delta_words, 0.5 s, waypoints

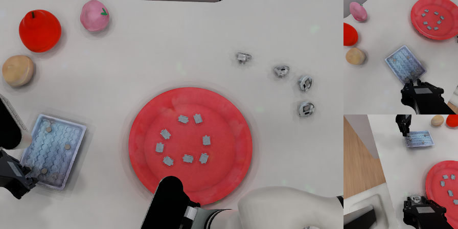R 4 758 83, -31 94 14, 35 -3 94, 40. L -262 733 165, 16 98 13, 63 0 -78, 19. Camera 780, 0 93 36, 100 0 0

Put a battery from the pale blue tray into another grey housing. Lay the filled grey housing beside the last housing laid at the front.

R right 1 down 1 tipaway 0 close 1 L right 0 tipaway 0 open 1
